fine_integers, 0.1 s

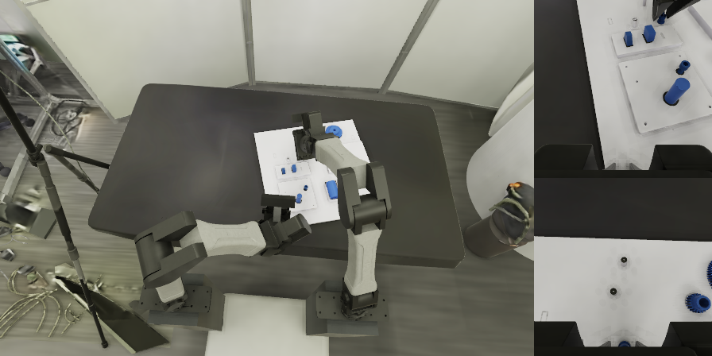R 485 -118 24, 57 15 -81, 25 -97 -1, 27. L 229 -31 19, 74 -4 -67, -4 -100 1, 15. Camera -95 -15 934, 47 2 -88, 5 -100 0
48476,-11757,2429,-28874,-3653,-9371,2668,22855,-3129,1935,28501,-543,12590,1492

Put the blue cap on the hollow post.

48476,-11757,2428,-28874,-3647,-9371,2424,22449,-2571,654,28880,-625,12016,1454
